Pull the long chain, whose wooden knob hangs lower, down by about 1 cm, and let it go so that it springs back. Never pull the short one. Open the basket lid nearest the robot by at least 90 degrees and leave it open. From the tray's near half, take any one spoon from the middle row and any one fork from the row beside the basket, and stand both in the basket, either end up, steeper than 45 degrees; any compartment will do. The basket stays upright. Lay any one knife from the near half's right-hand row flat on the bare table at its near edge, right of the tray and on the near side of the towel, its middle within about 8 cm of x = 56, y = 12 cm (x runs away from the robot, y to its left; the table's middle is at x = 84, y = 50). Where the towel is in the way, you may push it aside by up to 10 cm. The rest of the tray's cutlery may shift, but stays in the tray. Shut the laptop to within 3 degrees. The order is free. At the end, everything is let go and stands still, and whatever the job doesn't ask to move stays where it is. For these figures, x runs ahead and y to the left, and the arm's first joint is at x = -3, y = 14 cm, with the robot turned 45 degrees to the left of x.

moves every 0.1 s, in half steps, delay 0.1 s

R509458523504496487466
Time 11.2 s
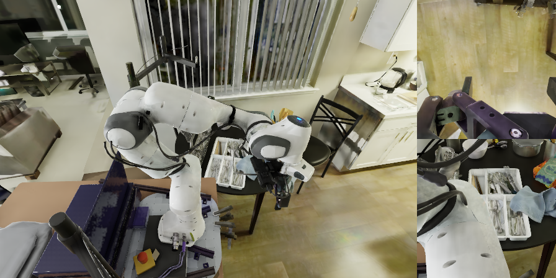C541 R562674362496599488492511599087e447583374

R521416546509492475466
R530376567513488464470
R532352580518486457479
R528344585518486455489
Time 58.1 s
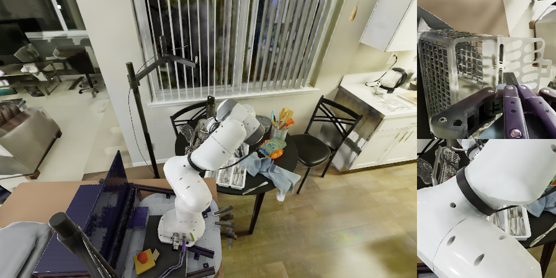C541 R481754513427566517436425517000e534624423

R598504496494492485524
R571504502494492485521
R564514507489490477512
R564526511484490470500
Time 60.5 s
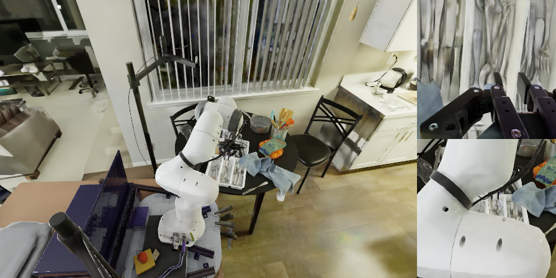C541 R535775515491598483401494515024e513630442

R522542495489500493500
R522542495489500493500
R517540494491500493500
R511538494492500497500
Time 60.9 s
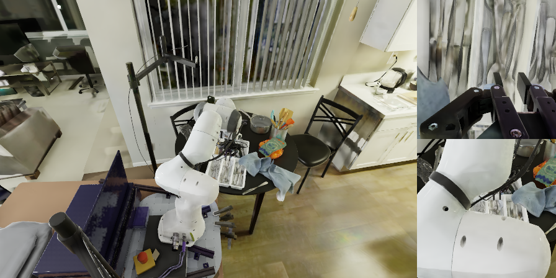C541 R538776515496598481401498515024e511632443

R505536493492500499500
R503532492492500501500
R503532492492500501500
R503530490492500501500
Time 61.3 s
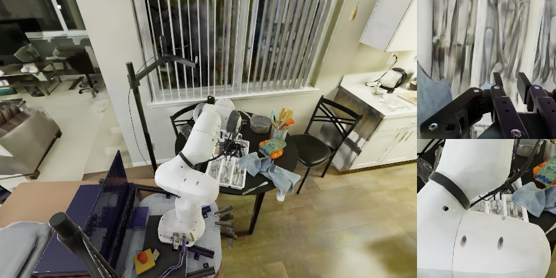C541 R539777515497598480401500514024e511633444

R503528494
R501522496
R502512500
hold
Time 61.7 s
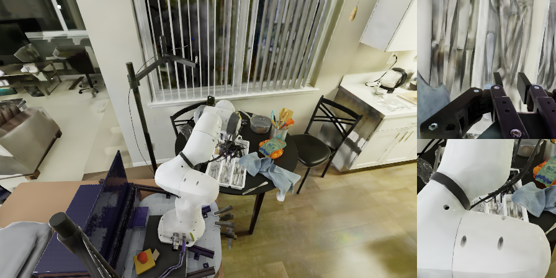C541 R539781514497597477401500514024e511636445

R500496502
R500492500
R498494498
R497496496
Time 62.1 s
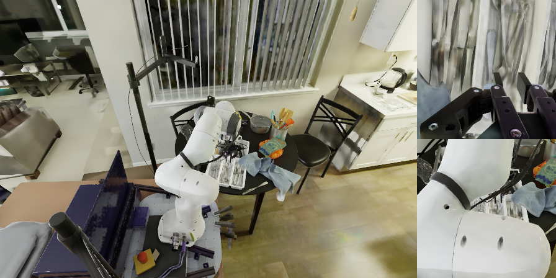C541 R539781514497597477401500514024e512638445

R497496496
R497496496
R497496496
R495496497
R495496497
R495496497
R497496496
R497496496
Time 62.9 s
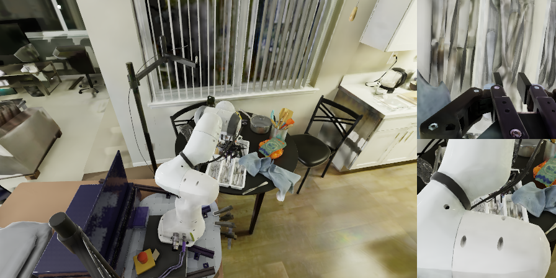C541 R539781514497597478401500514024e512638445

R499496496
R499496496
hold
hold
hold
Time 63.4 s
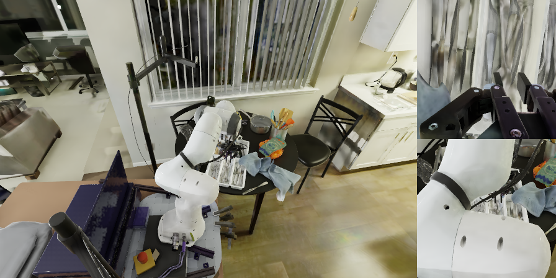C541 R539781514497597477401500514024e512637445

hold
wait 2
R496524482
R493546463
R492554457
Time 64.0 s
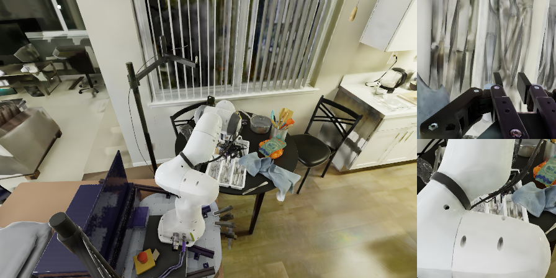C541 R538781512496597477401500514024e512637445

R496564468
R500566484
R504566497
R505562505
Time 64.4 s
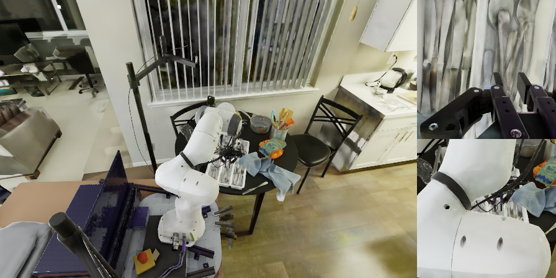C541 R537788506496597476401499514024e513638445

R507556509
R510548515506502497500
R513544518505502495500
R515542520503502495500
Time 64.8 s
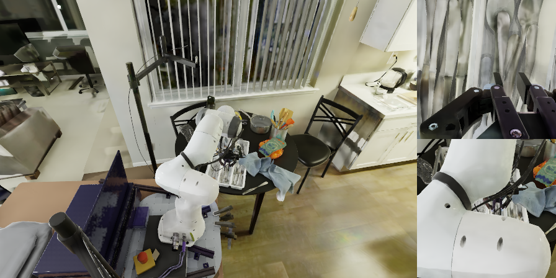C541 R536793505495597476401499514024e513641445

R515542518
R515542520
R515540518
R515534518
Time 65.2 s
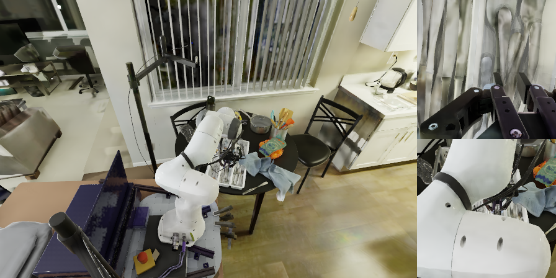C541 R536796505495597476401499514024e513643446

R515528518
R514524516
R512522516
R512520514
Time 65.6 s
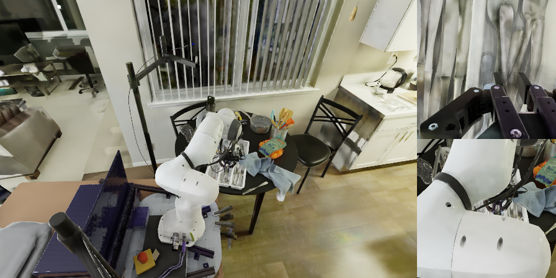C541 R536798506495597477401499514024e513646446

R510516511
R505510507
R503506504
R502506500
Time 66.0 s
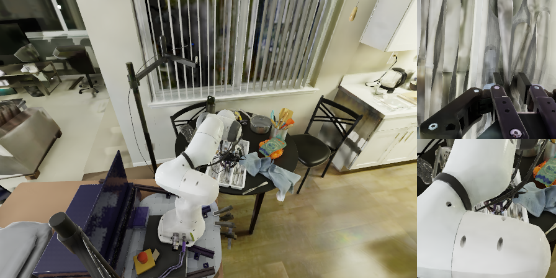C541 R537800507496597478401499515024e514648446

R502504498
R502504498
R502504498
R502504498
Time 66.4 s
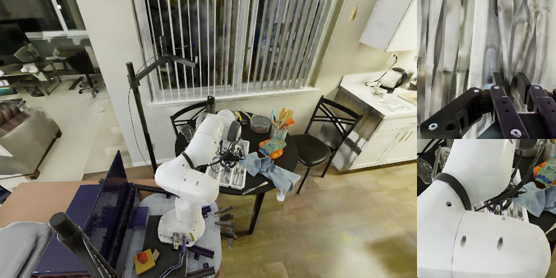C541 R537800507497597477401500515024e513648447

R502504498500500500475
R502504498500500500475
R502506498500500500479
R505506493500500500488
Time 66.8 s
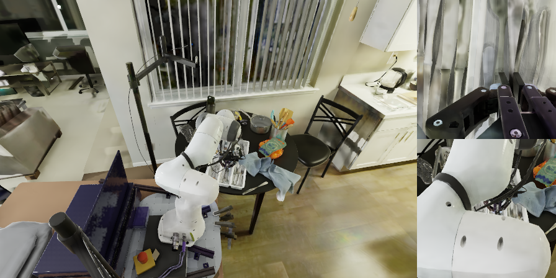C541 R537799508497597478401500515011e513648447

R505506491500500500490
R505506491500500500490
R505506491500500500490
R505506491
R505506491
R505506491
R505506491
R505482491
R505458491
R503414492
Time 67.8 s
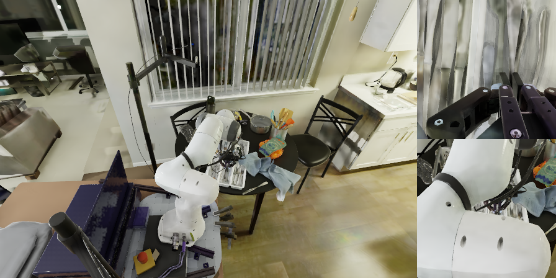C541 R537799508497597478401500515009e513647447

R503370490
R486352486505492505491
R468350476507486509491
R453374466514474516491
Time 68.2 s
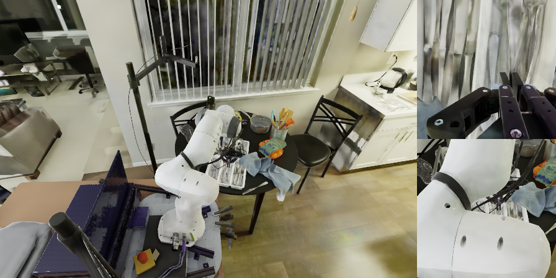C541 R539788512499598481401501514009e513640445

R444400461521464521491
R440420460525458523491
R440430460528454524491
R438430462529454522491
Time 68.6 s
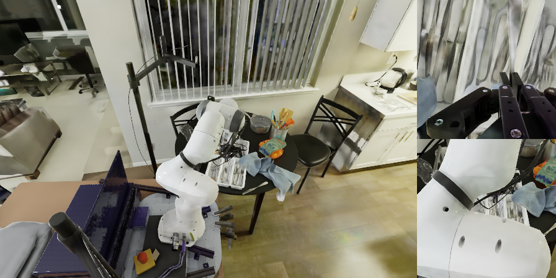C541 R534778512494599489400495502009e514628441

R439428466531452522491
R439426468531452520491
R439424470531452520491
R439426470531452520491
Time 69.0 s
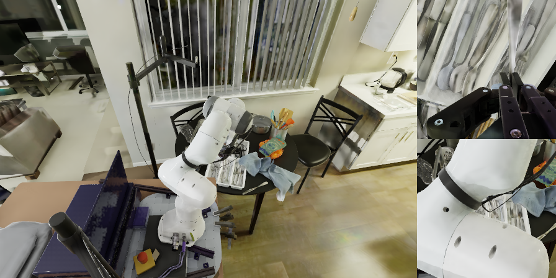C541 R527771512484599504404485477009e522622432

R439426470533452520491
R442428472533452518491
R442430472533452518491
R442432474533452518491
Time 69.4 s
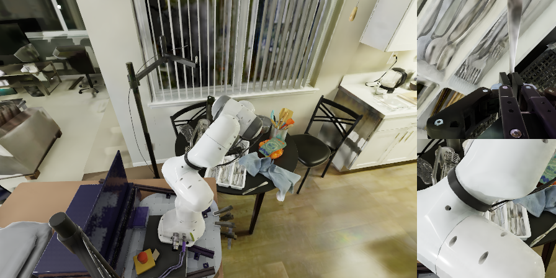C541 R520764512472595515413481455009e531619423

R440436476533452518491
R438440478535452517491
R437446481535452519491
R435446481535452519491
